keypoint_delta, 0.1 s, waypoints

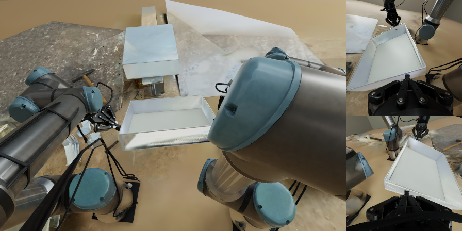R 162 612 410, -59 75 -30, -32 13 94, 0. L -237 601 371, 64 75 -16, -9 -13 -99, 0. Camera 766, -3 81 58, 100 3 0

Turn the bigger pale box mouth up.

R499524489503489478501495486 L503524490503489476505495484
